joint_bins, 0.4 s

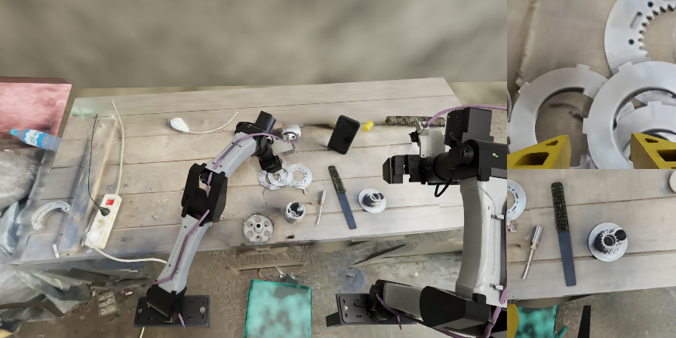R joints -12 76 97 -84 -5 -11, 270 -332 312, 46 0 -89, 0 -100 0, 94. L joints -28 148 131 -53 19 41, 482 -26 39, 14 -44 -89, -95 -30 0, 35. Camera -83 47 898, 53 1 -85, -1 -100 -1

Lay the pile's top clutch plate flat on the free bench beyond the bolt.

128 128 128 128 128 128 255 128 129 120 137 128 128 96
